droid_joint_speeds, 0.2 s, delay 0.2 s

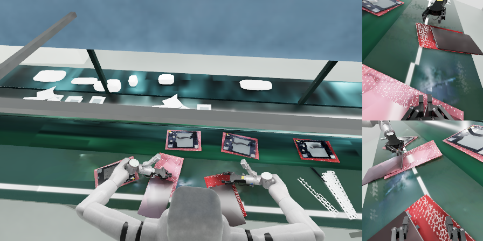R joints 33 65 -62 -78 62 -1 62, 378 -220 74, 15 91 -38, 89 -29 -34, 65. L joints -36 64 62 -87 -55 6 -60, 366 146 75, 3 -91 -42, -94 -16 29, 7. Camera -61 48 1188, 63 4 -77, 7 -100 1

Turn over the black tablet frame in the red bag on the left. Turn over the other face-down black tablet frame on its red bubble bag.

[-0.87, 0.42, -0.10, -0.64, 1.16, -0.58, -0.17, 0.26, 0.95, 0.46, 0.05, -0.68, -1.22, -0.78, 0.48, 0.83]
